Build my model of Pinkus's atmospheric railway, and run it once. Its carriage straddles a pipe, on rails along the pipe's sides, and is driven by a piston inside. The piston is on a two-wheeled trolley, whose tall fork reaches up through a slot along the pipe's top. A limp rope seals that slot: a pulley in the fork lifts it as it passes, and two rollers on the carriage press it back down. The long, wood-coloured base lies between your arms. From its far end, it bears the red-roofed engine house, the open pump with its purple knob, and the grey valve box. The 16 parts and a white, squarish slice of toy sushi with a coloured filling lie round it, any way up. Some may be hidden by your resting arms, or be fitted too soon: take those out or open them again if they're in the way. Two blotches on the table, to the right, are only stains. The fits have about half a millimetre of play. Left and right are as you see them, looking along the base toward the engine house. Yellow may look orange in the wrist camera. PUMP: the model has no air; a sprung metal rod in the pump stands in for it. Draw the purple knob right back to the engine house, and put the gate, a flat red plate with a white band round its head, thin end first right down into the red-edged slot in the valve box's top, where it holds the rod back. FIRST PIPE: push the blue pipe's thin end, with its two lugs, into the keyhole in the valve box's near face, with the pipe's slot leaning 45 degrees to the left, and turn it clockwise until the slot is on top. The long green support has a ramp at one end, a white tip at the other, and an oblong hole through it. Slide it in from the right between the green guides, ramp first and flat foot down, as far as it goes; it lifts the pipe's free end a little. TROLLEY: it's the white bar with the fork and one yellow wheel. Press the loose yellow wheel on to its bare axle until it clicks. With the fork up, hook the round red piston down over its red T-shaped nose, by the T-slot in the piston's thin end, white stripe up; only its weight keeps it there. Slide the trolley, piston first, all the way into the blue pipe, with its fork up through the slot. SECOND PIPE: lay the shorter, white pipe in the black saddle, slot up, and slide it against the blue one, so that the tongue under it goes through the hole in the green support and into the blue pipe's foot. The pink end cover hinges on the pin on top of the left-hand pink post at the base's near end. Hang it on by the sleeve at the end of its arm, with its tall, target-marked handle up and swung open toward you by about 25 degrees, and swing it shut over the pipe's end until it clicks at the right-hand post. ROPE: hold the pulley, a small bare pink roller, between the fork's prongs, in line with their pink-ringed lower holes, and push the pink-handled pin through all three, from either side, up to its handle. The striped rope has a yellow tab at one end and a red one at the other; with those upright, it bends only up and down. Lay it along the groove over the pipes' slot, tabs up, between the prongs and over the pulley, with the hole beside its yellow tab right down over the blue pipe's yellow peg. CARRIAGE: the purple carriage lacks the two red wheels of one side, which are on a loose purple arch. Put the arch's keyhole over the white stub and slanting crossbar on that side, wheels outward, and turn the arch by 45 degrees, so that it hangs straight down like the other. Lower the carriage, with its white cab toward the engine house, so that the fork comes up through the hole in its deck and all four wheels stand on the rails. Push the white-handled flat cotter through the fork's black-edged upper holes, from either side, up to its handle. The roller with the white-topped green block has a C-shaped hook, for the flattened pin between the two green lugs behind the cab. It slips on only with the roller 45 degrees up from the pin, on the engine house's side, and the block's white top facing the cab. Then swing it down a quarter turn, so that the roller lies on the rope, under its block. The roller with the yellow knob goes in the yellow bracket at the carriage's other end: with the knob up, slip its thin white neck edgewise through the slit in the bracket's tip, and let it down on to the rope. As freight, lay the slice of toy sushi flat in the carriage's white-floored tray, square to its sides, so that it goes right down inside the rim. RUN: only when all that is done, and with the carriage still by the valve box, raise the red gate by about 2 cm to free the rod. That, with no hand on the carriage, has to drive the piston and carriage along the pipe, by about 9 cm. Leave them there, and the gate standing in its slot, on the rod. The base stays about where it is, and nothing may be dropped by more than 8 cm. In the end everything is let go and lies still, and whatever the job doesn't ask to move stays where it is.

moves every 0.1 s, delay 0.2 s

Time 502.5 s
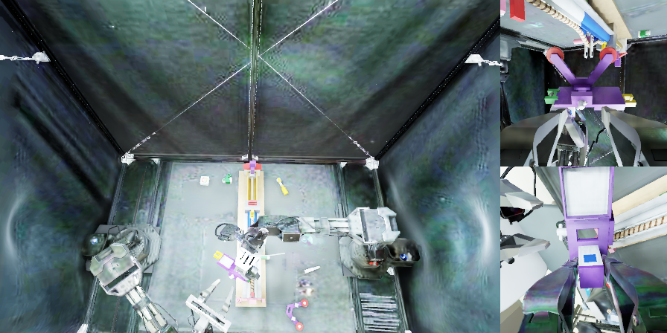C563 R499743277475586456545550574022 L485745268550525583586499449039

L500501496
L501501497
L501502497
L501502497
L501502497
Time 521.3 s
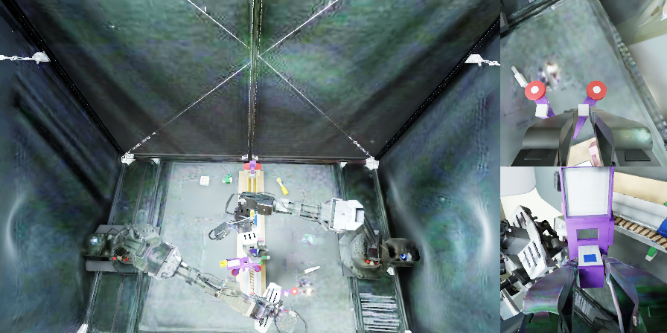C563 R507753289512571430489571570022 L532777250554584497539477589012

R510499492500494500490 L490482499505503500490
R507498495500496500490 L490482499505503500490
R504498496 L488482499505503501490
R503498497 L487481500506503501490
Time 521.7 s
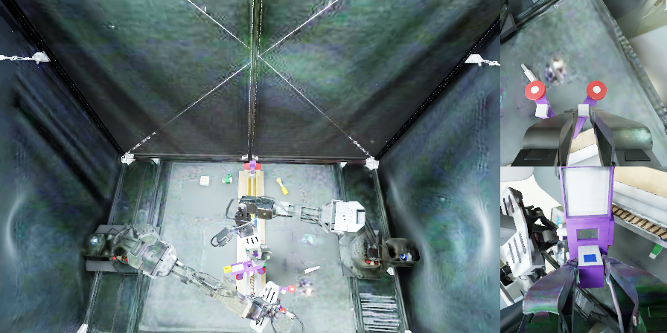C563 R509753287517571431484571569022 L529773252553585501542472587012

R503498497 L488480501506503501490
R502497497 L488480501506503500490
R502497497 L487481501506503501490
R502498498 L490482500505503500490
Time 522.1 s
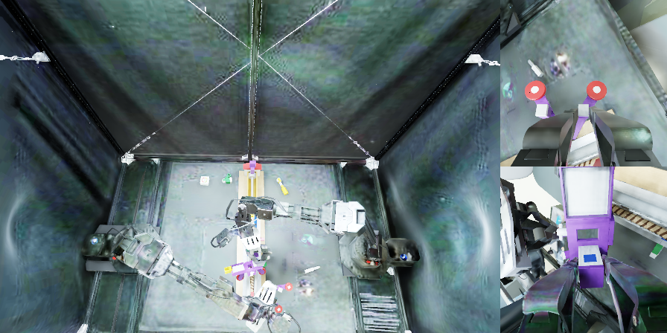C563 R510753286518571432484571569022 L525769254551586506544468583012

R502499499 L489483500505503501490
L489482501505503501490
L488481501506503501490
L488480501506503500490
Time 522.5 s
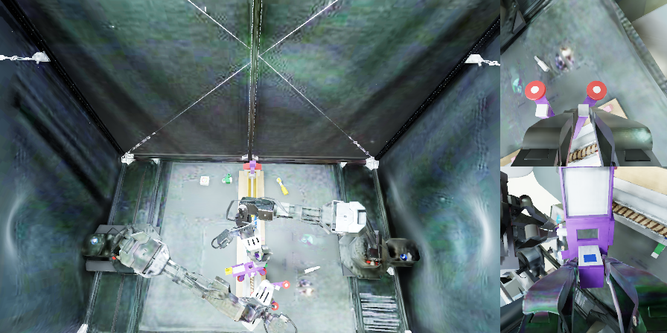C563 R510753286518571432483571569022 L522766256549586511547463580012

L488481501506503500490
L489481501505503500490
L490484501505502501490
L492488499503502500490
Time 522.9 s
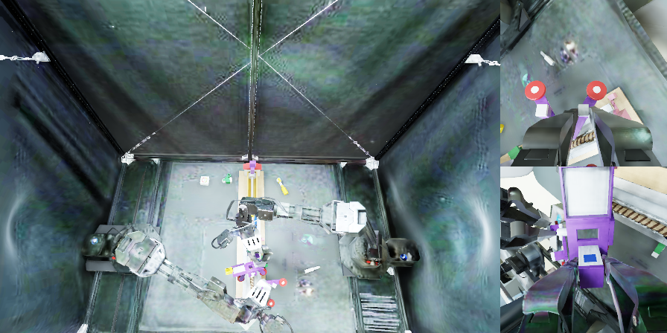C563 R510753286518571432483571569022 L518761258548586516550459576012

L493488498503502500490
L493487498503502500490
L493487499503502500490
L493486499503502499490
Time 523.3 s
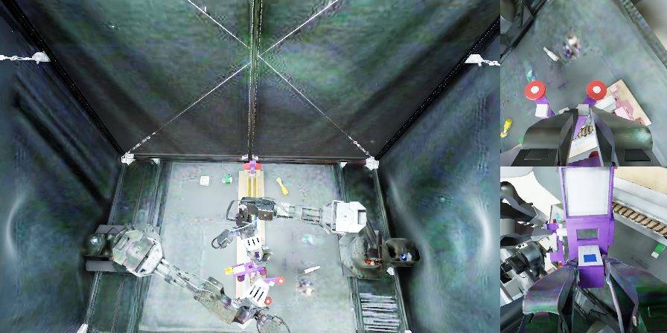C563 R510753286518571432483571569022 L516759260546587519551456574012

L494486498503502499490
L494488498503502500490
L494490498
L495489497502501499490
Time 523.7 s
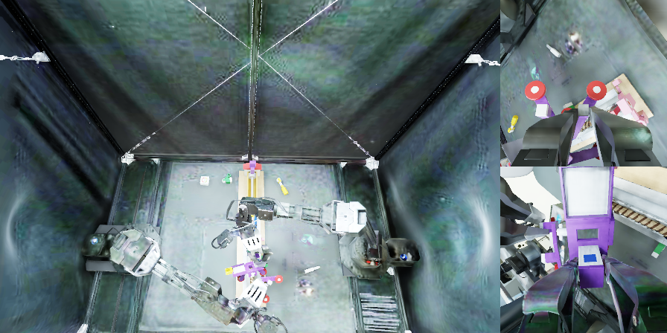C563 R510753286518571432483571569022 L514757261546586522553454571012

L496487498
L495489497502502499490
L495490497
L495491497502502500490
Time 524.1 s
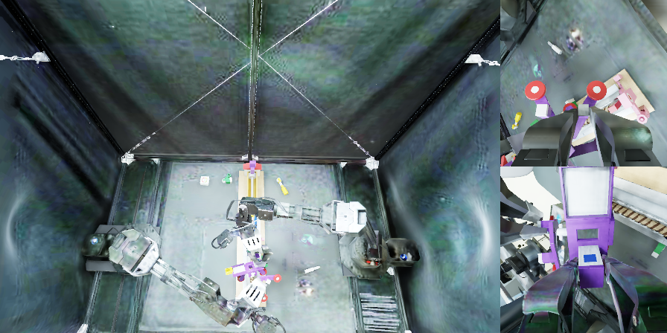C563 R510753286518571432483571569022 L512755261545586524553453570012

L495492498
L495491498502501500490
L495490497502502500490
L495489498503502500490
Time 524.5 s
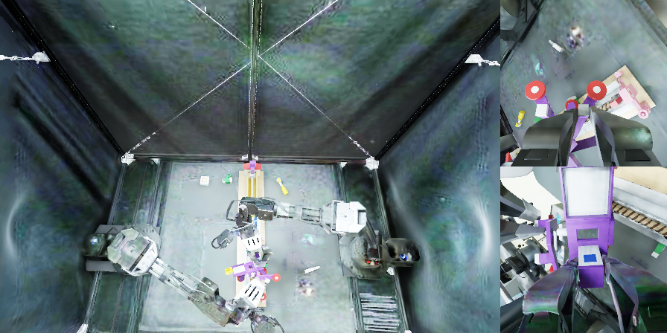C563 R510753286518571432483571569022 L511754262545586525554452569012

L496489497
L497490496
L499490496
L500491495
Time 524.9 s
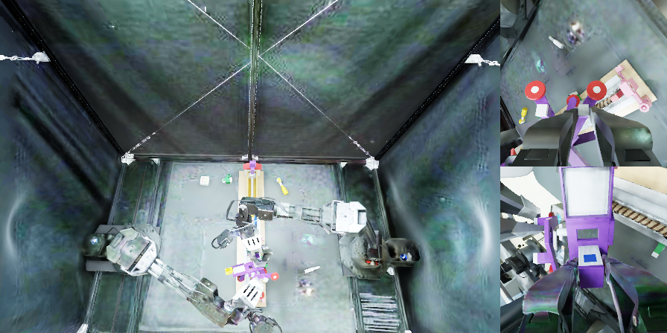C563 R510753286518571432483571569022 L510753263543586527556451567012

L500492495
L500493495
L500495497
L500497500
